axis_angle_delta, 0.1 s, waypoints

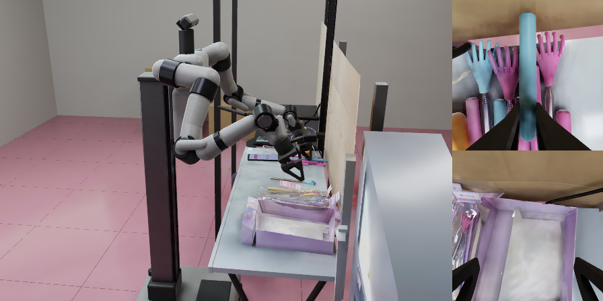R 467 -346 241, 55 1 -83, 0 -100 -1, 89. L 556 356 27, 41 -7 -91, -14 -99 1, 14. Base. Camera 370 -1763 828, -10 93 -34, 99 11 0

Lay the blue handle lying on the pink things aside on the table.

right position: 0.0 0.0 0.0
left position: 0.0 0.0 0.0; rotation: 0.12 0.11 0.99 0.8; gripper: 0.9
base: 0.0 0.0 0.0
